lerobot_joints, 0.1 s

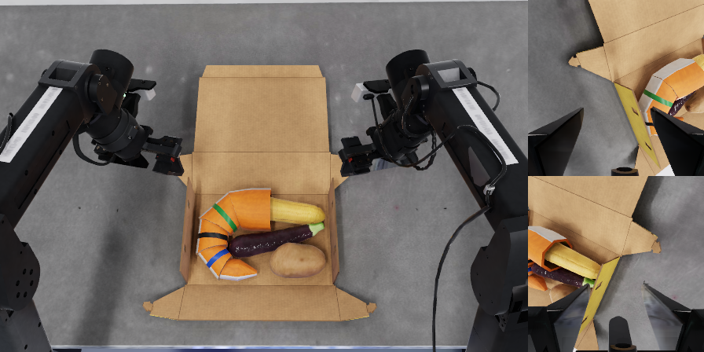R joints 12 116 102 -72 -22 -10, 377 -159 114, -1 37 -93, 37 -86 -35, 56. L joints -9 112 99 -71 21 10, 376 172 113, 0 -37 -93, -36 -87 34, 75. Camera -15 -15 848, 46 2 -89, 2 -100 -1
{"right_j1.pos": 12.0, "right_j2.pos": 115.9, "right_j3.pos": 101.8, "right_j4.pos": -72.4, "right_j5.pos": -21.6, "right_j6.pos": -10.3, "right_grip.pos": 64, "left_j1.pos": -9.5, "left_j2.pos": 112.5, "left_j3.pos": 99.0, "left_j4.pos": -71.0, "left_j5.pos": 20.9, "left_j6.pos": 10.0, "left_grip.pos": 85}

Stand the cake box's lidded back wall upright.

{"right_j1.pos": 7.5, "right_j2.pos": 123.3, "right_j3.pos": 108.1, "right_j4.pos": -75.2, "right_j5.pos": -30.1, "right_j6.pos": -23.9, "right_grip.pos": 65, "left_j1.pos": -5.1, "left_j2.pos": 120.0, "left_j3.pos": 105.3, "left_j4.pos": -73.2, "left_j5.pos": 29.2, "left_j6.pos": 24.2, "left_grip.pos": 86}
